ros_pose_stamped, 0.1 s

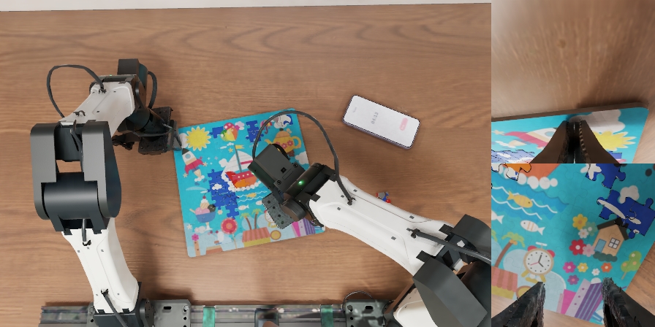R 228 -44 65, 19 4 -98, 54 -84 7, 42. L 374 202 20, -5 -37 -93, 100 -7 -2, 0. Camera 27 30 890, 33 1 -95, 0 -100 -2
right_pose: {position: {x: 0.2276, y: -0.0441, z: 0.0651}, orientation: {x: 0.954, y: 0.282, z: 0.096, w: 0.008}}
right_gripper: {position: 0.0421}
left_pose: {position: {x: 0.3736, y: 0.2021, z: 0.0198}, orientation: {x: 0.718, y: 0.670, z: -0.146, w: 0.122}}
left_gripper: {position: 0.0000}

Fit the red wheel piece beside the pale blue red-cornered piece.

right_pose: {position: {x: 0.2325, y: -0.0764, z: 0.0732}, orientation: {x: 0.981, y: 0.156, z: 0.112, w: 0.025}}
right_gripper: {position: 0.0431}
left_pose: {position: {x: 0.3670, y: 0.2070, z: 0.0069}, orientation: {x: 0.720, y: 0.672, z: -0.144, w: 0.098}}
